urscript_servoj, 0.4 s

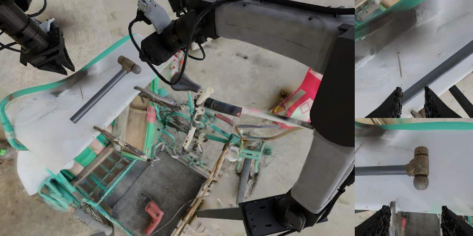R joints 25 117 92 -31 -19 -10, 442 -38 120, 33 51 -79, 69 -71 -17, 49. L joints -10 136 123 -78 20 -17, 441 179 87, -8 -33 -94, 14 -94 32, 23. Camera 51 2 564, 39 -16 -90, -18 -98 9
servoj([0.4449, 2.0439, 1.6023, -0.5454, -0.3370, -0.1744]) # right
rq_move(121) # right
servoj([-0.1664, 2.3694, 2.1434, -1.3605, 0.3454, -0.3008]) # left
rq_move(192) # left

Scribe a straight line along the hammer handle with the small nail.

rq_move(120) # right
servoj([-0.1646, 2.3479, 2.1446, -1.4098, 0.3362, -0.2892]) # left
rq_move(191) # left
